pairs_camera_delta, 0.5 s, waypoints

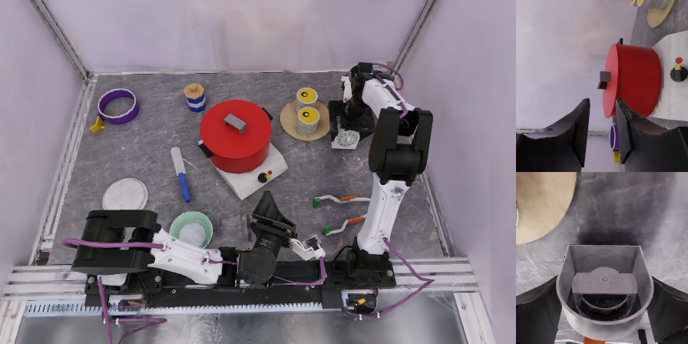R 284 -116 1027, -3 29 96, 100 3 2, 79. L 31 67 760, 38 -80 46, 13 54 83, 29. Camera 903, 1 -47 -88

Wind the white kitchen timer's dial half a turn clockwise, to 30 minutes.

R: position x=-1 y=+14 z=+10 rotation rx=-1.6 ry=+0.0 rz=+0.0 grip=-41 | L: rotation rx=+0.0 ry=+0.1 rz=+0.0 grip=+1
